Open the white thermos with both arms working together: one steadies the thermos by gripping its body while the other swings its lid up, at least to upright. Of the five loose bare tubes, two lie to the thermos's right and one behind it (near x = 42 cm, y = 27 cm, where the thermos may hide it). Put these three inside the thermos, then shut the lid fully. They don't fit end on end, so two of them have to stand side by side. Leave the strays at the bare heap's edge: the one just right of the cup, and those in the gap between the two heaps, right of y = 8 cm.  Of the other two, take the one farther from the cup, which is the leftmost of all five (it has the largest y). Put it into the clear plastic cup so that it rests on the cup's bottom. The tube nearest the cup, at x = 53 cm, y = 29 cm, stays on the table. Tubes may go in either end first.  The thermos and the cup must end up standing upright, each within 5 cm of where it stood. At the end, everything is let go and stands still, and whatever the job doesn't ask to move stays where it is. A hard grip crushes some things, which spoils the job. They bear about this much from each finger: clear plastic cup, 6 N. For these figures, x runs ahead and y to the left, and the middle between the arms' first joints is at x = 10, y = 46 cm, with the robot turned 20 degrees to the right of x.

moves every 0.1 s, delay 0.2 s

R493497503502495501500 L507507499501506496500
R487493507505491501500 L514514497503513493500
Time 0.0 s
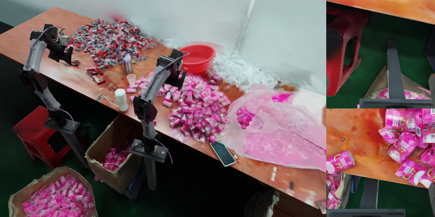C551 R517720464514589544595501468087 L344718520513589544595501469087

R478488511508485502500 L523518494505521488500
R471484514511480502500 L529516490507526485500
R468480516513478503500 L531514488508529482500
R466475516515477502500 L533516489508530481500
R465472517517476502500 L534516490509531481500
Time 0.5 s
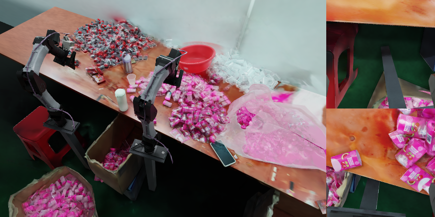C551 R510719467504587549598505483087 L351729519532585542587492451087

R465469517518476502500 L535516489509532480500
R465467516519476502500 L536514489509532480500
R464467516519475502500 L536513489510532479500
R463467515518475503500 L537513489511532479500
R463467515518475503500 L538514488511532478500
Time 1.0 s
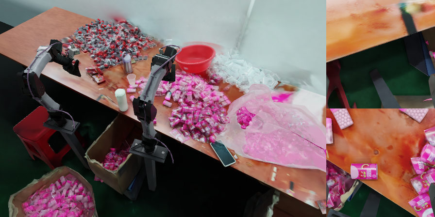C551 R499714473485579559599510511087 L362741516561574529561479423087

R463469516518475503500 L541515488511532478500
R464472517517475503500 L543518488509532478500
R464473517516475504500 L547520485509532478500
R465474517516475504500 L548520484509532478500
R466475516515476504500 L549519483509531478500
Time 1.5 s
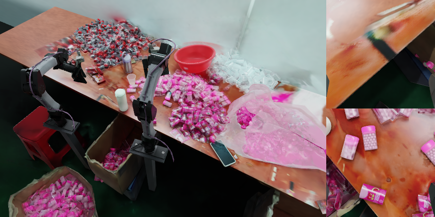C551 R486706479463567564590509543087 L377753512584554505520477405087

R468476514514478504500 L550519483509530477500
R471477512513480503500 L550520482508530477500
R474478511513482503500 L549520481508529477500
R478480509512485503500 L545517485508527477500
R480481508510486503500 L542512489510524477500
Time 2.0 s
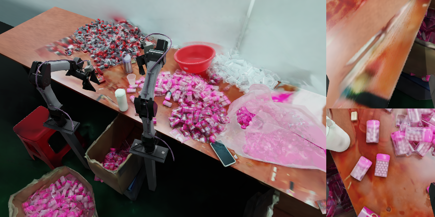C551 R476701484446558561577506563087 L395767505589537472479480404087

R482482507509488502500 L538505497511520478500
R483484506508488502500 L535500501512516479500
R487488502506491502500 L530497503512513480500
R490489500505494502500 L526497503511511482500
R492490499504496502500 L520494506510506485500
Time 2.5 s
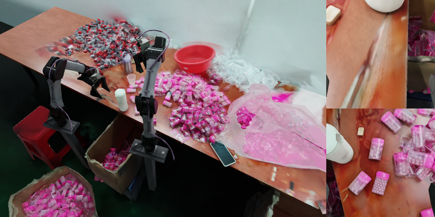C551 R472698486439554558570502571087 L405775500584525451453487413087

R493491499504496502500 L515492508509503487500
R493491499504497502500 L511489508506501490500
R493491499504497502500 L511490507504500492500
R495492499503497501500 L510491506502500493500
R496493498502498501500 L509491504501499494500
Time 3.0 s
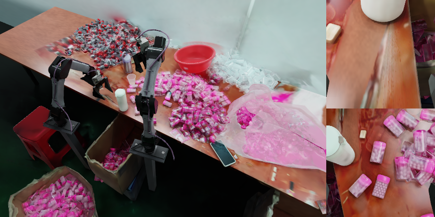C551 R471697487437552558568502573087 L407775500583522449448496414087

R498495499 L507493504501499495500
L504495501
L502496500
L501498500
hold
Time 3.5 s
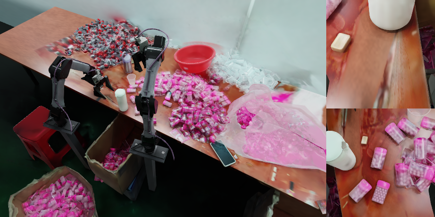C551 R470696486436550558567501574087 L409773501584518450449499414087

hold
hold
hold
R489512500497500500500 L502500497
R478523500493500501500 L504500494500498499500
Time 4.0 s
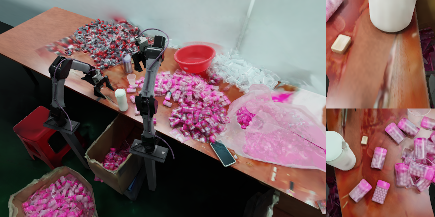C551 R470696486436550558567501574087 L410773501585518450449499414087

R466538497488500501500 L504500488498497500500
R463544494485503501500 L502497482492496502500
R461547493484504501500 L502495480489495503500
R462547493483505501500 L501497479486495505500
R463548494483506501500 L499499476482494507500
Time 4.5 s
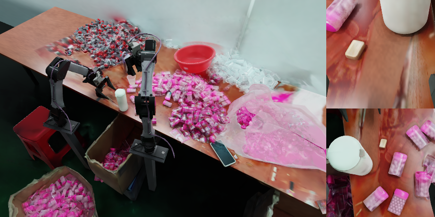C551 R454709487431555547561510579087 L414774502588517455452516414087

R464548495483506500500 L499502477482494507500
R469544495484506500500 L498504477481494508500
R474540496486506500500 L499507478482494509500
R484539499489506499500 L501508481484493508500
R490541500490506499500 L503507484487492507500
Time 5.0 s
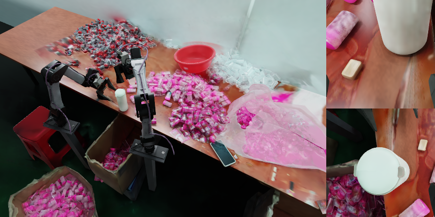C551 R437725485429560536559524577087 L417773496590512457456512411087

R498539501492505498500 L504509484487490507500
R502536500494505498500 L506513484487489507500
R503526501496504498500 L510516482487487506500
R503518500497503498500 L514520482486486506500
R503510501498503498500 L518523486486491507500
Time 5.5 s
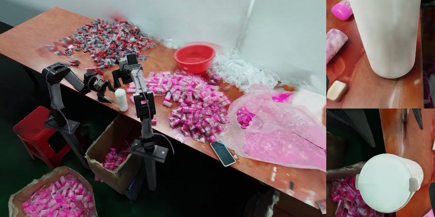C551 R434736484429562533561530573087 L421770488592507461460513409087

R503509500498503498500 L522523493487497507500
R503509500498503498500 L523518499491501504500
R503509500498503498500 L525511502495505501500
R503507501499502498500 L523509500497507501500
R502504501 L521509496497509500500
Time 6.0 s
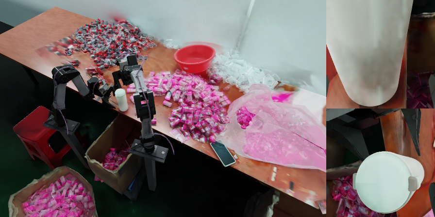C551 R435738484430563534562530572087 L431776482590505456456501410087

R501502501 L519509493497510500500
L516511492497509501500
L510508495498506501500
L504506498
L501507501
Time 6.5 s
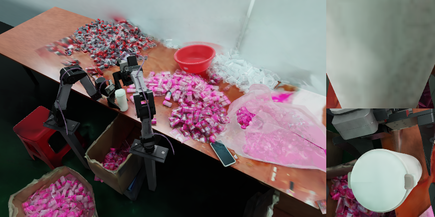C551 R435739485431564534563530571087 L438777480583503445445501416087

L501507502
L502507503499498502500
L502506504499497502500
L502506503499498501500
L502504503
